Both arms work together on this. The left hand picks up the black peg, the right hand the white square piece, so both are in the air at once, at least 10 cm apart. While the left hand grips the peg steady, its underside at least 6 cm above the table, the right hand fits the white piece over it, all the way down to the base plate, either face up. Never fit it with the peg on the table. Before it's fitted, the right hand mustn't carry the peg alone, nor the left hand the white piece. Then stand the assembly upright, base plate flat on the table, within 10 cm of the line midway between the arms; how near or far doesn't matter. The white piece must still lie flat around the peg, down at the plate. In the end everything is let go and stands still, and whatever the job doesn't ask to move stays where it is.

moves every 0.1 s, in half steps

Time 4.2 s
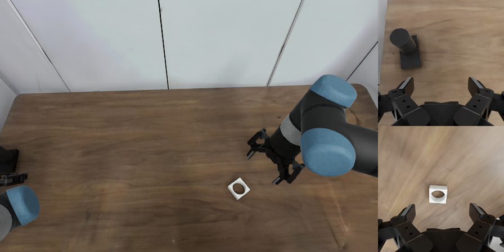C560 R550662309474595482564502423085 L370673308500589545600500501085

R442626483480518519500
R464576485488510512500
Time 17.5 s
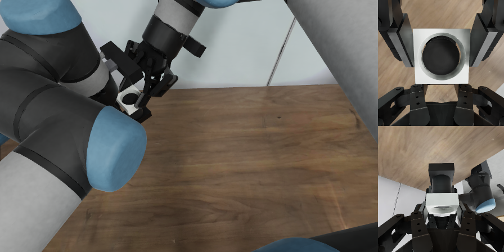C560 R469604326447570452568500427045 L461619319507600506568500427042

R500548502
R500550502
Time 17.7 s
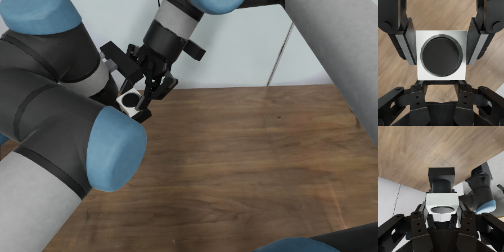C560 R469606326447570452568500427045 L461619319507600506568500427042

R500548500
R500544500
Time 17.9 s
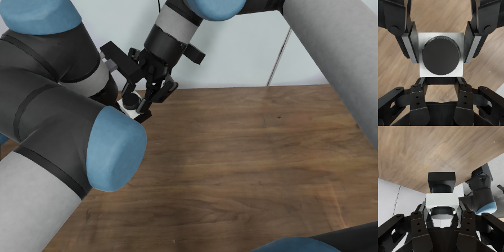C560 R469609327447570452568501427045 L461619319507600506568500427042

R500538500
R500530502
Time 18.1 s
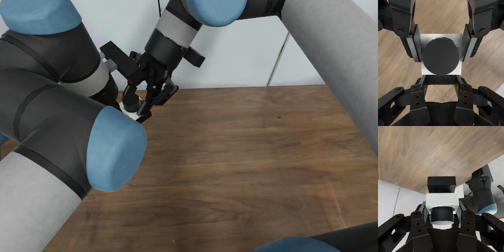C560 R469611326447570452568501427045 L461619319507600506568500427042

R500522502
R500516502
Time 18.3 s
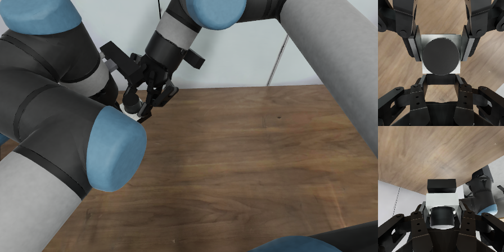C560 R469612326447570452568501427045 L461619319507600506568500427042

R500512500
R500510500498500500514
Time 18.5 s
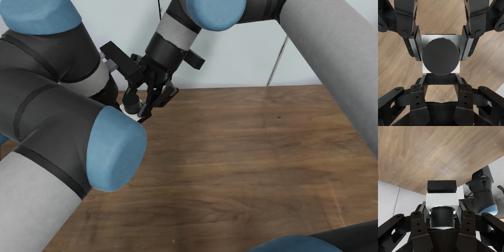C560 R469613327447570452568500427045 L461619319507600506568500427042

R500508500498500500513
R500506500498500500513
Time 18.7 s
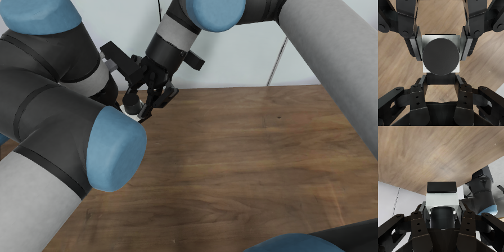C560 R469614327448570451568500427047 L461619319507600506568500427042

R500502500500500500513
R500500500500500500508
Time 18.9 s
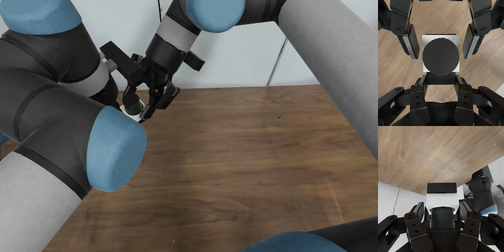C560 R469614327448570451568500427058 L461619319507600506568500427042

hold
hold
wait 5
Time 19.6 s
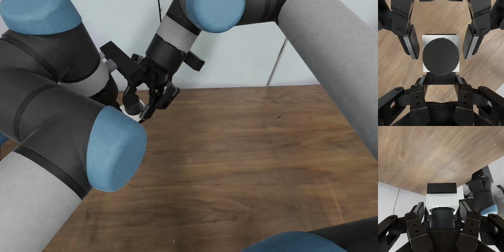C560 R469614327448570451568500427058 L461619319507600506568500427042

R505492505500500500515
R510484510500500500515
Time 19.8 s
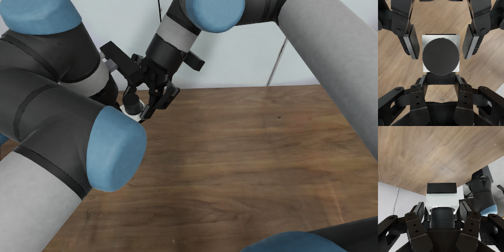C560 R469614327448570451568500427058 L461619319507600506568500427042

R531456530500500500527
R552432549500500500527
